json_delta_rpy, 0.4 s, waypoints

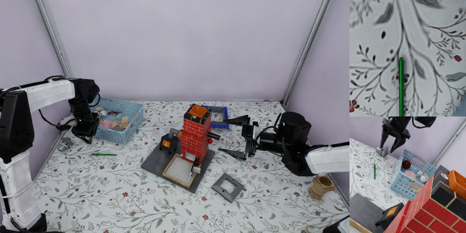R 279 -135 213, 28 96 -6, 81 -20 55, 91. L 379 360 102, 7 6 -100, 100 -3 6, 41. Camera -184 17 678, 77 1 -64, 1 -100 -1

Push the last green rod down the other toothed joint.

{"right": {"position": {"x": 0.2, "y": -0.1, "z": 0.0}, "rotation": {"roll": 0.0, "pitch": 0.1, "yaw": 0.0}, "grip": 0.98}, "left": {"position": {"x": -6.7, "y": 4.7, "z": -17.2}, "rotation": {"roll": 0.9, "pitch": 3.6, "yaw": 0.0}, "grip": 0.45}}
